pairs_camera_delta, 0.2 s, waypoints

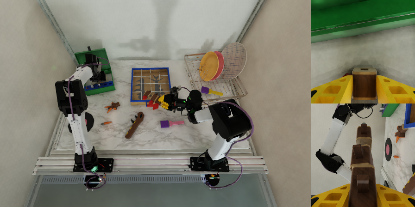R 27 -12 803, -99 -14 8, 0 51 86, 22. L -378 -174 1025, -7 3 100, 99 -7 7, 25. Camera 854, 2 -51 -86

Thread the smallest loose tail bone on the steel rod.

R: position x=+0 y=-1 z=-1 rotation rx=+1.6 ry=+0.3 rz=+0.4 grip=-22 | L: position x=+1 y=-2 z=-4 rotation rx=-0.2 ry=+0.0 rz=+0.0 grip=-25
